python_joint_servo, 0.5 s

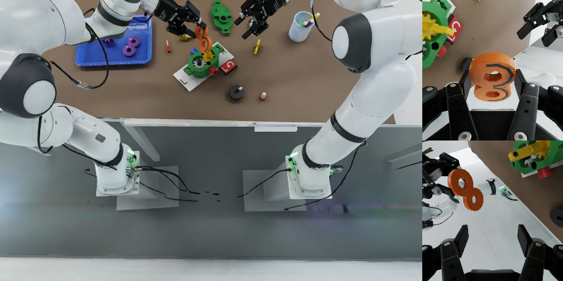R joints 37 8 -29 -117 61 79 -23, 389 -94 235, -57 74 -35, -8 -47 -88, 71. L joints -31 -18 1 -139 -62 120 14, 375 54 244, -13 -80 -59, -2 -59 80, 58. Camera -281 14 1001, 31 -1 -95, 1 -100 1
right.servo_j([0.648, 0.144, -0.500, -2.039, 1.058, 1.385, -0.405])
right.gripper.move(0.071)
left.servo_j([-0.544, -0.321, 0.023, -2.420, -1.090, 2.098, 0.238])
left.gripper.move(0.058)

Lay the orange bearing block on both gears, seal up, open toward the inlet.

right.servo_j([0.708, -0.181, -0.445, -2.147, 0.632, 1.665, -0.171])
right.gripper.move(0.072)
left.servo_j([-0.543, -0.039, -0.044, -2.033, -0.635, 1.871, 0.067])
left.gripper.move(0.018)
